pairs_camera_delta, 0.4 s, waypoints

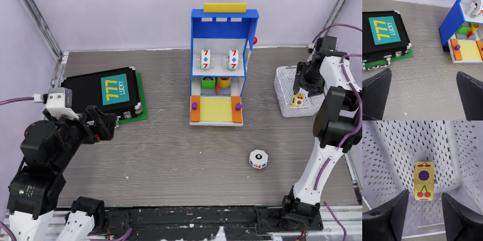R 452 -107 1064, 10 14 98, 97 19 -13, 45. L -218 -13 740, 22 -71 67, 94 -3 -34, 89. Camera 970, -2 -49 -87

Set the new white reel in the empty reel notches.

R: position x=-7 y=-16 z=-75 rotation rx=+2.3 ry=+0.5 rz=-0.3 grip=+1 | L: position x=+0 y=+0 z=+0
